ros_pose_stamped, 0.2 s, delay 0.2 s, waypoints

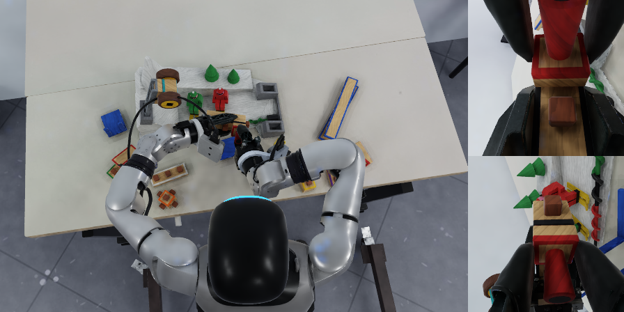R 316 9 119, 89 23 -40, -44 17 -88, 31. L 345 25 108, 34 -88 -34, -40 19 -90, 31. Camera -32 36 1013, 31 -1 -95, -4 -100 0
right_pose: {position: {x: 0.3156, y: 0.0089, z: 0.1186}, orientation: {x: -0.583, y: 0.599, z: -0.271, w: 0.477}}
right_gripper: {position: 0.0305}
left_pose: {position: {x: 0.3455, y: 0.0253, z: 0.1077}, orientation: {x: -0.274, y: 0.771, z: -0.575, w: 0.017}}
left_gripper: {position: 0.0314}

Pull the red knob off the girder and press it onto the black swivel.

right_pose: {position: {x: 0.3060, y: 0.0194, z: 0.1206}, orientation: {x: -0.590, y: 0.590, z: -0.259, w: 0.487}}
right_gripper: {position: 0.0178}
left_pose: {position: {x: 0.3623, y: 0.0426, z: 0.0977}, orientation: {x: -0.302, y: 0.772, z: -0.558, w: 0.037}}
left_gripper: {position: 0.0170}
